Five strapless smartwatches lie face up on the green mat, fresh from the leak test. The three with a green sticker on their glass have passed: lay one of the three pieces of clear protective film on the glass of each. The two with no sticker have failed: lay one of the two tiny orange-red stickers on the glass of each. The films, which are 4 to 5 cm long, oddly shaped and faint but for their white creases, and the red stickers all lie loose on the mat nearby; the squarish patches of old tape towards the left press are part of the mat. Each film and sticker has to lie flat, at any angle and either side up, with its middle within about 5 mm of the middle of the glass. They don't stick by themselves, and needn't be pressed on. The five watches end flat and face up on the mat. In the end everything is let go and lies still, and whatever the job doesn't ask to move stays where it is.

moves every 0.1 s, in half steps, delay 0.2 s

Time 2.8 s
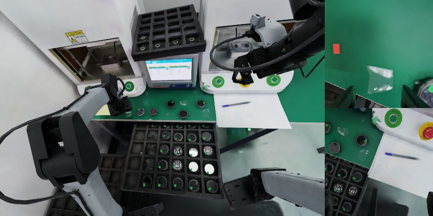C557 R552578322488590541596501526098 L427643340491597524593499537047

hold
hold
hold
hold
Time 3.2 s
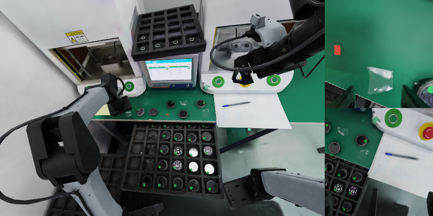C557 R552578322488590541596501526098 L427643340491597524593499537047

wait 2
L505518495
L509540490
L509548488
L507550487
L502538499
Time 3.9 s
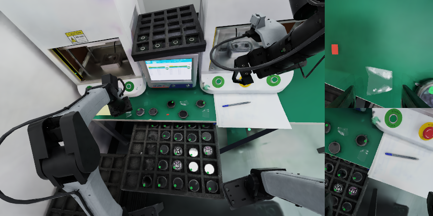C557 R552578322488590541596501526098 L428646339491597524593499536047

L500534502
L500534498
L499532496
L500526494
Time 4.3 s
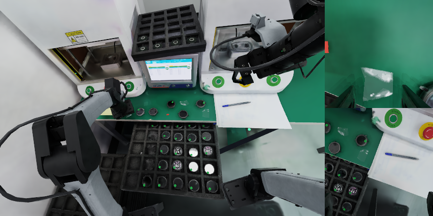C557 R552578322488590541596501526098 L428649339491596525593499536047

L501522494
L500520492
L500520490
L500520490
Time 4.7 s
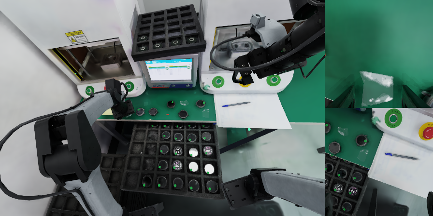C557 R552578322488590541596501526098 L428650340491596526593499536047

L500518492
L500512494
L501512494
L500512494498498500479
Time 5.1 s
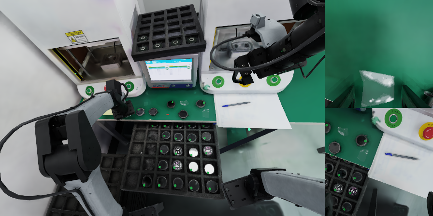C557 R552578322488590541596501526098 L428651339491596525593499536047

L500512494498498500479
L500512492496498499489
L502512492496500499495
L502512492496500499495
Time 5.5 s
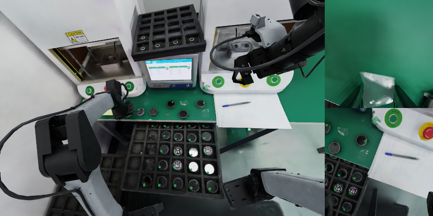C557 R552578322488590541596501526098 L428651340491596526593499537032

L502512492496500499495
L502490492496500499505
L502468492
L513440491
L525412492
L556406498
L582402502506502500500
L577422505508500500500
